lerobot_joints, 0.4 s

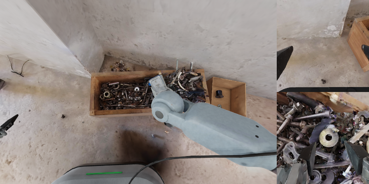R joints -19 27 -54 113 88 -37 55, 424 -303 223, 46 -19 -87, 31 -88 36, 47. L joints 116 -75 -72 -137 -20 32 38, 308 324 398, 80 -22 -56, -27 -96 0, 101. Camera 227 -158 868, 27 -1 -96, -5 -100 0
{"right_j1.pos": -19.0, "right_j2.pos": 26.6, "right_j3.pos": -53.9, "right_j4.pos": 113.3, "right_j5.pos": 88.4, "right_j6.pos": -36.8, "right_j7.pos": 54.7, "right_grip.pos": 47, "left_j1.pos": 115.7, "left_j2.pos": -75.3, "left_j3.pos": -71.8, "left_j4.pos": -136.6, "left_j5.pos": -20.2, "left_j6.pos": 32.2, "left_j7.pos": 37.6, "left_grip.pos": 100}

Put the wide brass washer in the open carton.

{"right_j1.pos": -18.9, "right_j2.pos": 27.2, "right_j3.pos": -54.3, "right_j4.pos": 112.4, "right_j5.pos": 88.0, "right_j6.pos": -36.5, "right_j7.pos": 54.3, "right_grip.pos": 47, "left_j1.pos": 115.7, "left_j2.pos": -75.3, "left_j3.pos": -71.8, "left_j4.pos": -136.6, "left_j5.pos": -20.2, "left_j6.pos": 32.2, "left_j7.pos": 37.6, "left_grip.pos": 100}
